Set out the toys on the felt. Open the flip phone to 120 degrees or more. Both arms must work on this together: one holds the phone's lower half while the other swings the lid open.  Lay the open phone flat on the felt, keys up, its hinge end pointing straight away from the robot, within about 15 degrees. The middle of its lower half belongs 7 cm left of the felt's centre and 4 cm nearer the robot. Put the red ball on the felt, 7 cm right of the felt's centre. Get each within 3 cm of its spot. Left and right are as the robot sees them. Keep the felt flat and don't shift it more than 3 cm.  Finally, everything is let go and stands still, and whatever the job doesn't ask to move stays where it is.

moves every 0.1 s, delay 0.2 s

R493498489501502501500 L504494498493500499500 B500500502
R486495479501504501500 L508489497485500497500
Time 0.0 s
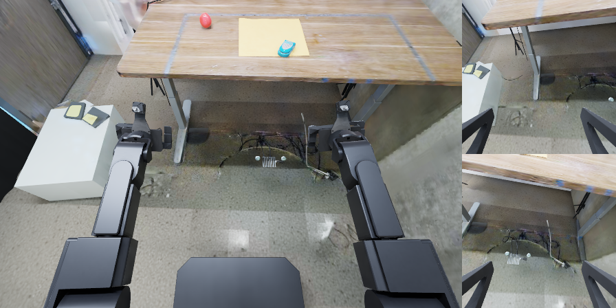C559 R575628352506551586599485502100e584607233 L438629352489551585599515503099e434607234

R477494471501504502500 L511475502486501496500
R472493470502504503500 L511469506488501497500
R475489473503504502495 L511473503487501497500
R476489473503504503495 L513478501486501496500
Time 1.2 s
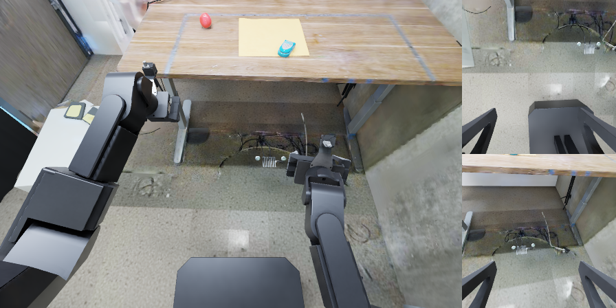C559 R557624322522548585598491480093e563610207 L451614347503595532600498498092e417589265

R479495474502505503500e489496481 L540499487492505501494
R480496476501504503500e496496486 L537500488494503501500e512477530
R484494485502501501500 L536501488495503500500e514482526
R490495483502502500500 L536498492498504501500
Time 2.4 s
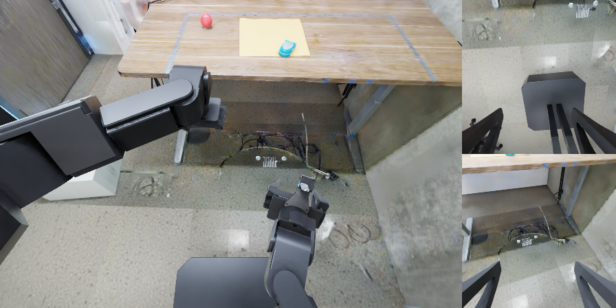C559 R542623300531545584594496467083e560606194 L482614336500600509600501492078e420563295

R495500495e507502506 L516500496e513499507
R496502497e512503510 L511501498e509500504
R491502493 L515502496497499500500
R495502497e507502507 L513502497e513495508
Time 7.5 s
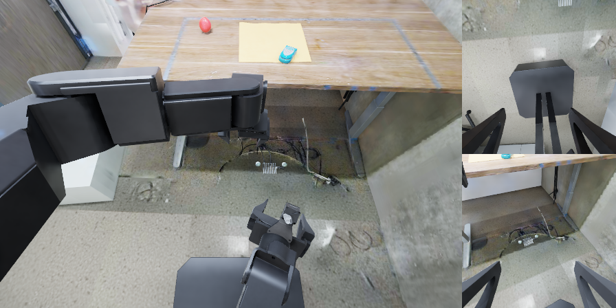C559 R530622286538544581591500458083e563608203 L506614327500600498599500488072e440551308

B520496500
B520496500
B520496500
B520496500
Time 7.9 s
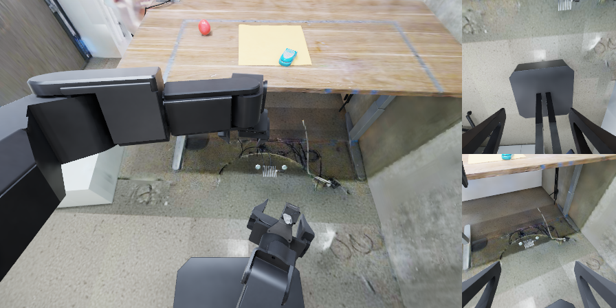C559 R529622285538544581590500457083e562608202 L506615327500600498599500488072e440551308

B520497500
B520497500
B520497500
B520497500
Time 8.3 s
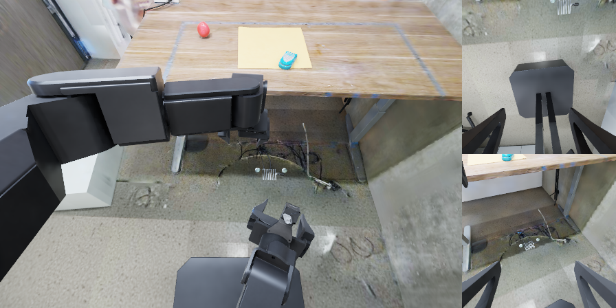C560 R531622288537544582591500459083e565608206 L507615329500600498599500489072e442551310

B520496500
B520496500
B520496500
B520496500
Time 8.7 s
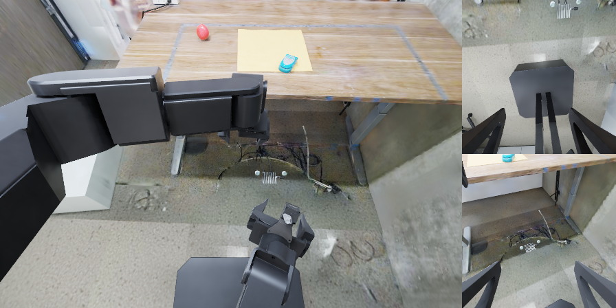C559 R532621286537544582591500459083e566607204 L509614328500600498599500489072e443550308

B520497500
B520497500
B520497500
B520497500
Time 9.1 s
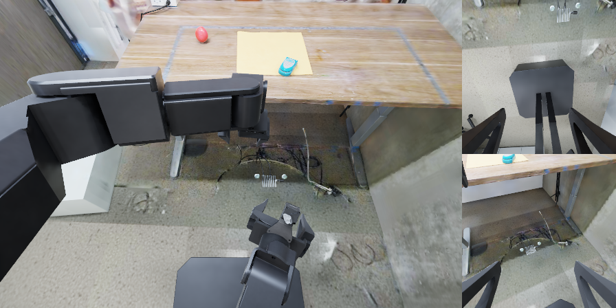C559 R535621284538544581591500458083e568607201 L512614325500600498599500488072e446550307

B519496500
B519496500
B519496500
B520496500
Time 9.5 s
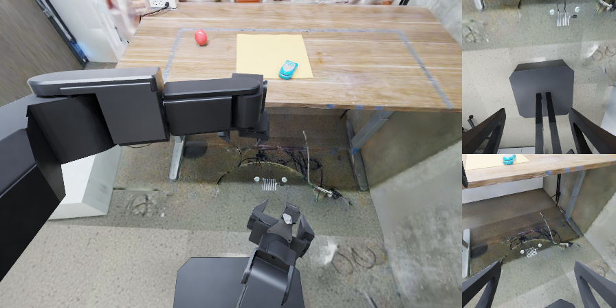C559 R531621284538544581591500458083e565608201 L508614325500600498599500488072e442551307

B520497500
B520497500
B520497500
B520497500
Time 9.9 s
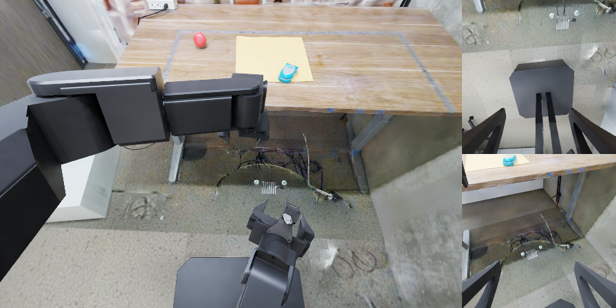C559 R527619290538544581590500457083e560605207 L504612331500600498599500487072e438548313

B520496500
B520496500
B520496500
B520496500
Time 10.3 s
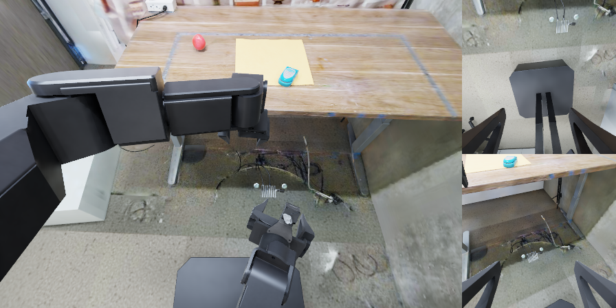C560 R530623284537544582591500459083e564610202 L506616326500600498599500489072e441553306

B520497500
B520497500
B520497500
B520497500
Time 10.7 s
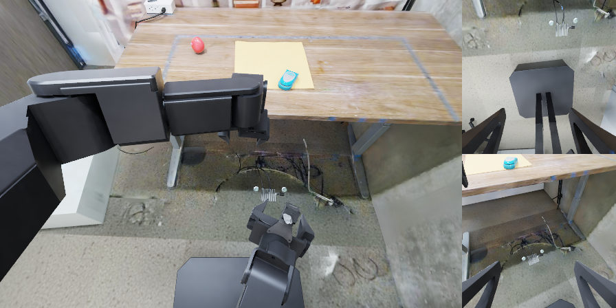C560 R528621287538544582591500458083e562607204 L504614328500600498599500488072e438550309

B520496500
B520496500
B520496500
B520496500
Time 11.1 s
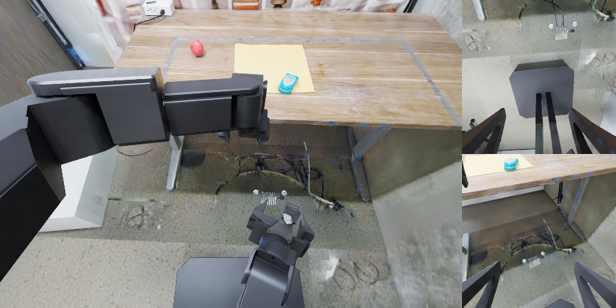C560 R530622284538544581590500457083e563608201 L507615326500600498599500487072e441551307

B520497500
B520497500
B520497500
B520497500
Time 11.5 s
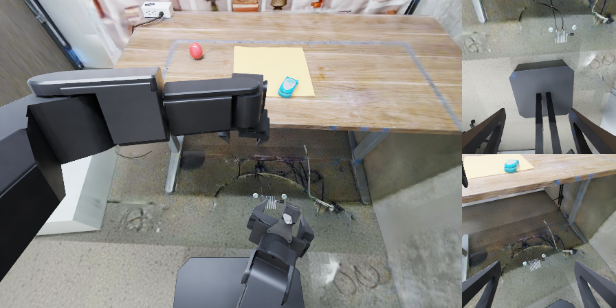C559 R532622285538544582591500458083e566608203 L508615327500600498599500488072e443551307

B520496500
B520496500
B520496500
B520496500
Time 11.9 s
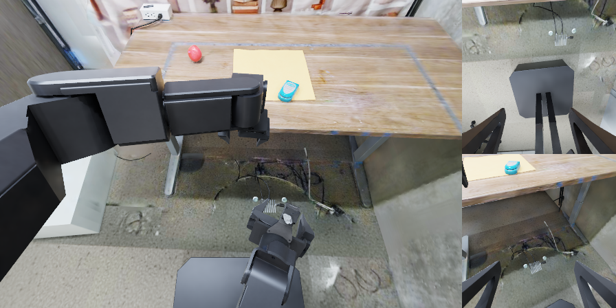C560 R529624286537544582591500459083e563610204 L505617327500600498599500489072e439553308

B520497500
B520497500
B520497500
B520497500
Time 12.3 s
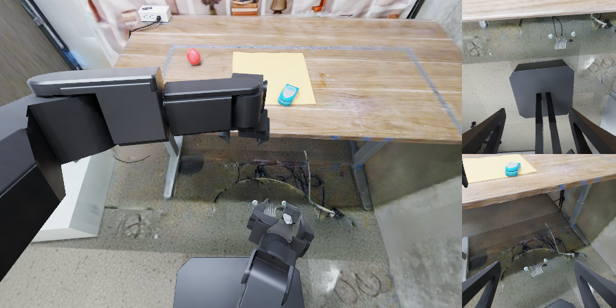C559 R532619287538544581591500458083e566605204 L509612328500600498599500488072e443548309

B520496500
B520496500
B519496500
B519496500
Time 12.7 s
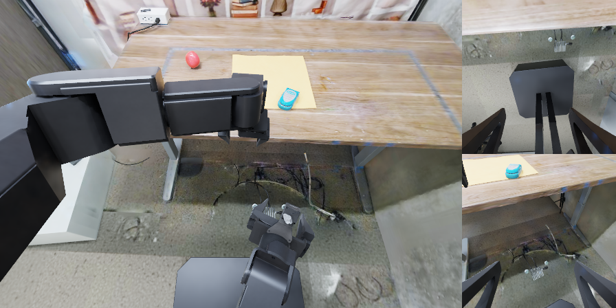C559 R532623286537544582591500459083e567609204 L508616328500600498599500489072e443552308

B519497500
B520497500
B520497500
B520497500
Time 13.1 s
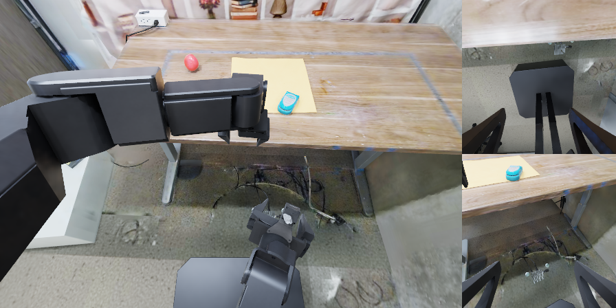C560 R530623284538544581591500458083e564609202 L507615326500600498599500488072e441552307

B520496500
B520496500
B520496500
B520496500
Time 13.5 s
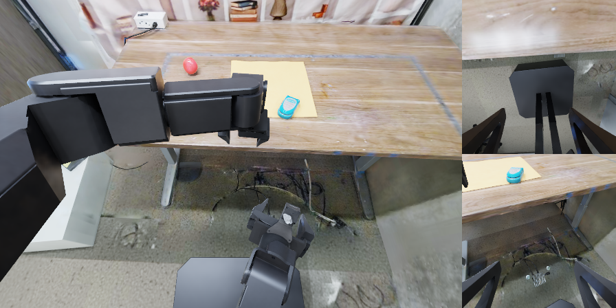C560 R529625286537544582591500459083e563611203 L505617327500600498599500489072e440554308

B520497500
B520497500
B520497500
B520497500
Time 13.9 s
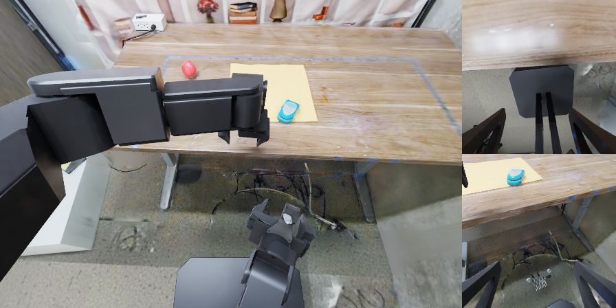C559 R533622286537544582591500459083e568608204 L509615327500600498599500489072e444551308

B520496500
B520496500
B520496500
B520496500
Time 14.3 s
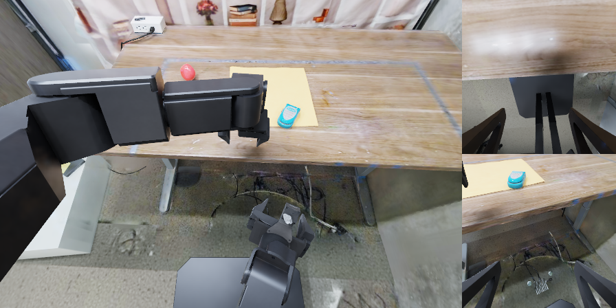C559 R529623285538544581591500458083e562609203 L506616327500600498599500488072e440552308

B520497500
B520497500
B520497500
B520497500
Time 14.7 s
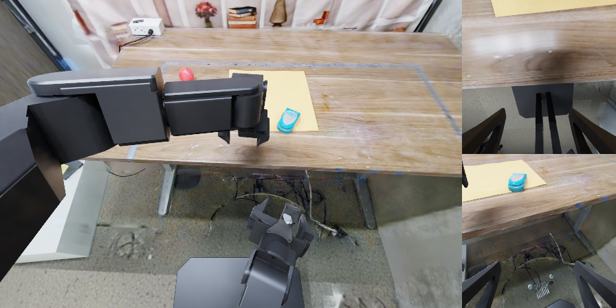C559 R528626282538544581591500458083e562612200 L505619324500600498599500488072e439555305

B520496500
B520496500
B520496500
B520496500
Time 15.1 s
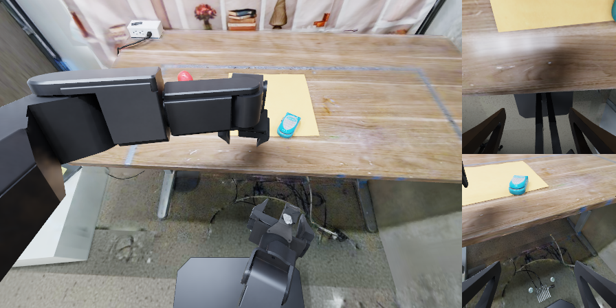C559 R531621285538544581591500458083e564607203 L507614327500600498599500488072e442550308

B520497500
B520497500
B520497500
B520497500
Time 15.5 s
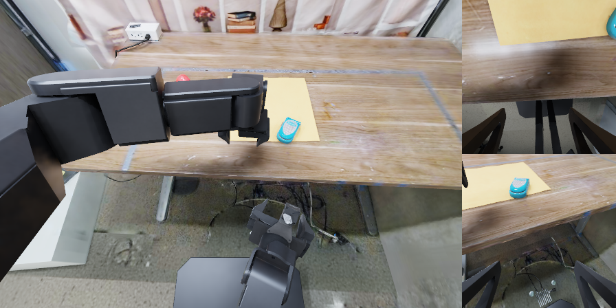C559 R533624288537544582591500459083e568610206 L509617330500600498599500489072e444553310

B520496500
B520496500
B519496500
B520496500
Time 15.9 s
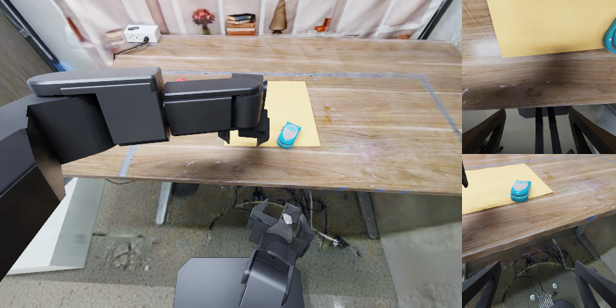C559 R529622285538544581591500458083e563608202 L506615326500600498599500488072e440551307

B520497500
B520497500
B520497500
B520497500
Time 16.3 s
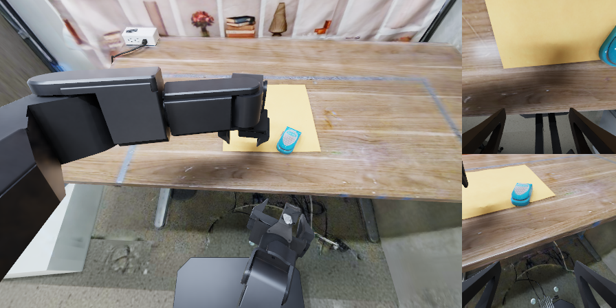C559 R533622286537544582591500459083e568608203 L509614327500600498599500489072e444551307

B520496500
B520496500
B520496500
B520496500
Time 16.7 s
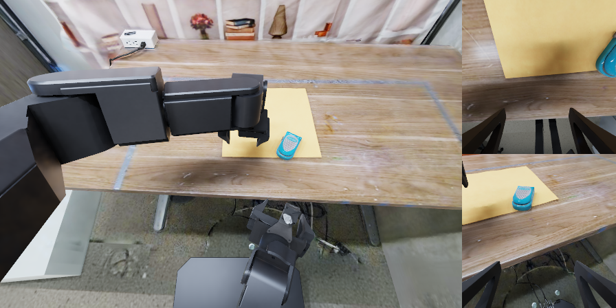C558 R529618283538544581591500457083e562604200 L506611325500600498599500488072e440547306

B520497500
B520497500
B520497500
B520497500
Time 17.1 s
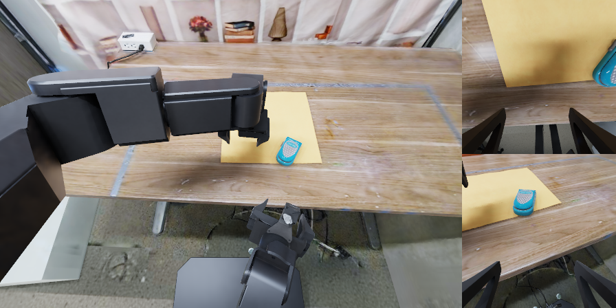C560 R532625283536544582592500460083e568611202 L507618324500600498600500491072e442554304

B520496500
B520496500
B520496500
B520496500
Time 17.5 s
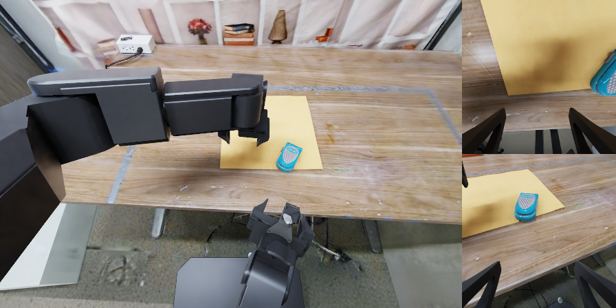C559 R530622286537544582591500458083e564608203 L506615327500600498599500489072e441551308

B519497500
B519497500
B519497500
B520496500
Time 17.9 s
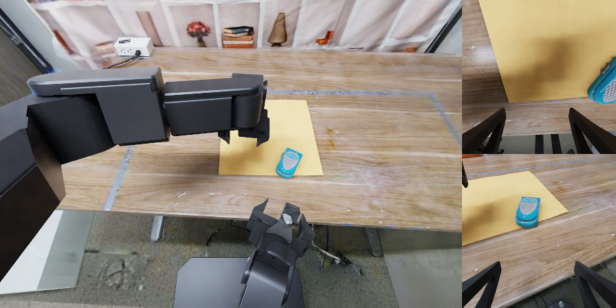C559 R531622286537544582591500459083e566608203 L508615327500600498599500489072e442551308

B520496500
B520496500
B520496500
B520497500
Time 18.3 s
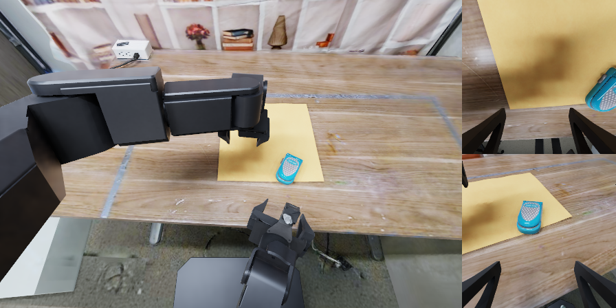C560 R531623285538544581591500458083e564609202 L507616326500600498599500488072e442552308

B520497500
B520497500
B520497500
B520496500
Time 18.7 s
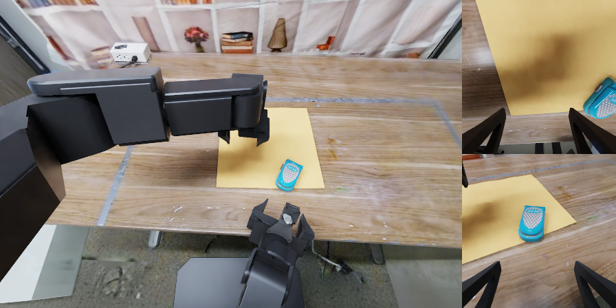C559 R530621286538544582591500458083e564608203 L506614327500600498599500489072e441551308

B520496500
B520496500
B515497500
B510498500
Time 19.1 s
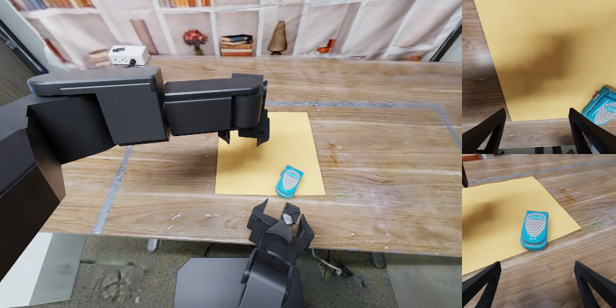C559 R532625286538544582591500458083e565611203 L508618327500600498599500488072e442555308

B505499500
hold
hold
hold
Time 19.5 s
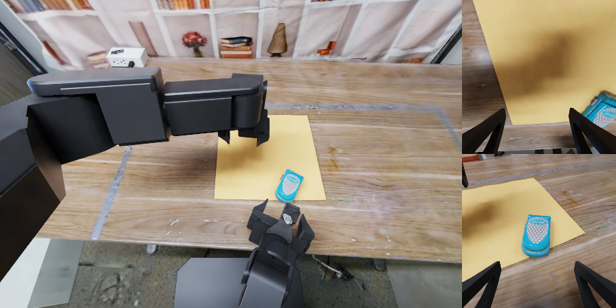C559 R526623284538544581591500458083e559609201 L502615325500600498599500488072e437552306

R502507510500504500500
R504515520500508500500
R505518528500507499492e481504513
R508513526501504498492e485502506
R510514512498504500500
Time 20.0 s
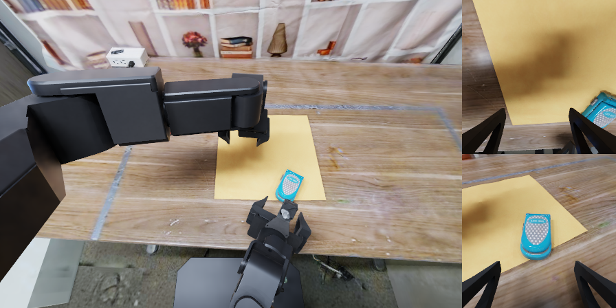C559 R526625288542543580588501453081e556610204 L502615325500600498599500488072e437552306

R508512510498501499496
R508509512
R508506513e499501503
R508505510e498500499
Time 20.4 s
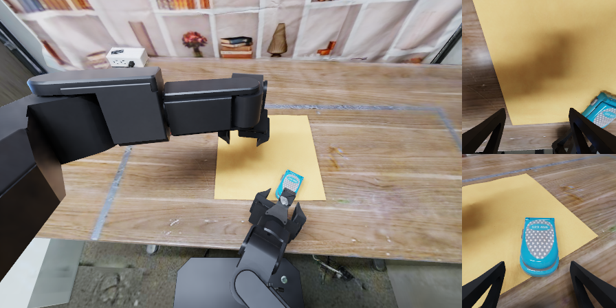C559 R528630293545544577586500450072e553610206 L502615325500600498599500488072e437552306

R508507504
R504507504
R503506504
R503506504
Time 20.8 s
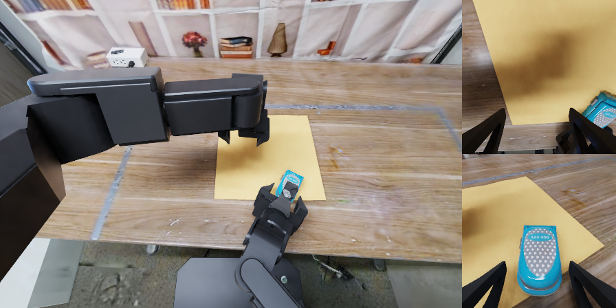C559 R531631297545543578586500450070e553610207 L502615325500600498599500488072e437552306

R503507505
R503505504500501500492
R503503503500501500492
R501501503
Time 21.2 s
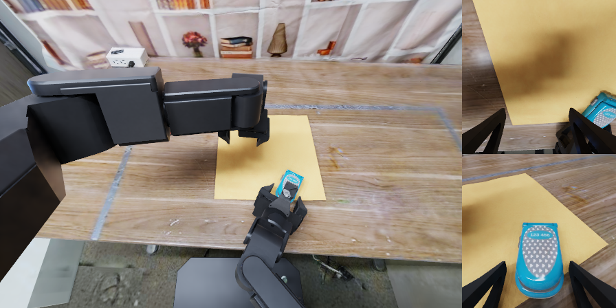C559 R531633298545544578586500450068e553610207 L502615325500600498599500488072e437552306

R501501502
R501501502
R501501502
R501501502500500500460
R500500502500500500460
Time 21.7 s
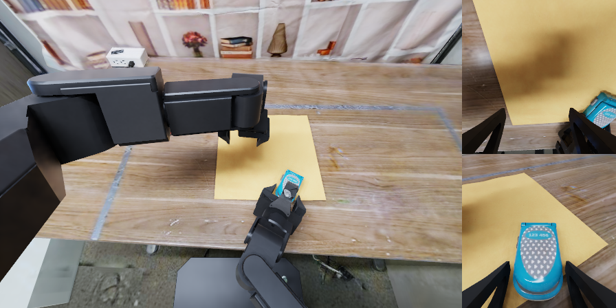C559 R532633298546544577586500449062e553610207 L502615325500600498599500488072e437552306

R500500500500500500460
R500500500500500500460
R500500500500500500460
hold
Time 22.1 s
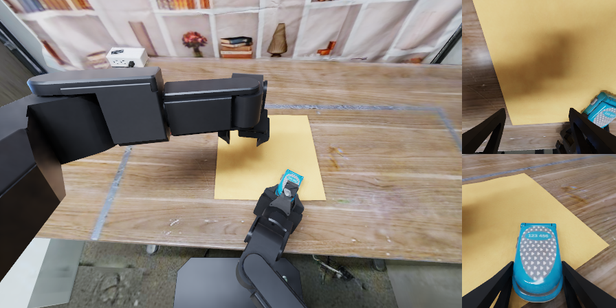C559 R532633298546543577586500449052e553610208 L502615325500600498599500488072e437552306

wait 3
R490492507500496500490
R479484514500492500490
R471485520502486500490
R470490521503482500490 Le502491504
R473496519501481499490 Le502490504
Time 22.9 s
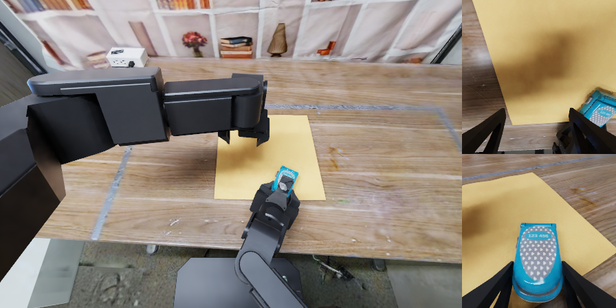C559 R527631302540545580589499455052e554611211 L502615325500600498599500488072e437551307

R478498518501481498490 L498497504
R477498519501481499490 L501505499499498500500
R478497518502482499490 L502513497498496500500
R488497511502489498490 L503513496498496500500
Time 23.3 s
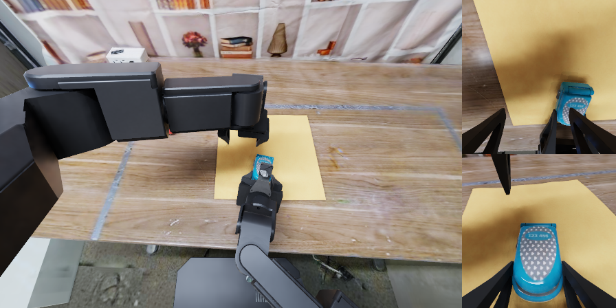C559 R514630310517545588598501481052e557611219 L502616325499600498599500488072e437550307

R493503508501494498490 L501515495497497500500
R490509506500495498490 L500513497498497500500
R490511507500495498490 L500513497498496500500
R491507507500496499490 L501512496498497500500
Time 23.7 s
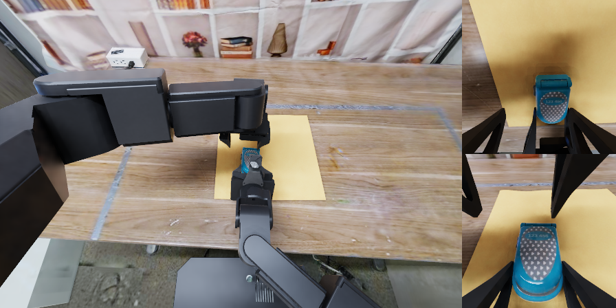C559 R507630315504544590600501495052e560611225 L503619325499600497600500492072e438552306

R492505505500497499490 L501510496
R493502503 L500507497
R494502500 L500509497498498500500
R496501499 L501511497498497500500
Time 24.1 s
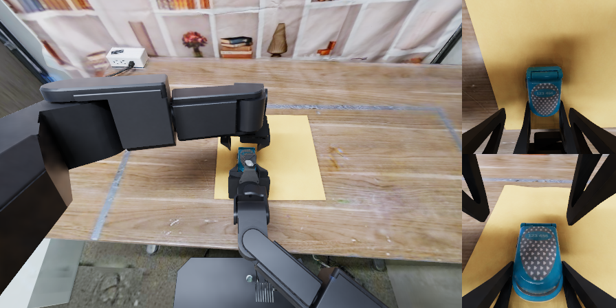C559 R505633318502544590600499499052e560611227 L503621324500600496600500494072e439555306

R497502499e503499505 L501513496498497500500
R497502499e503499505 L501513495498497500500
R497503499 L500512496498497500500
R500503498 L500509497
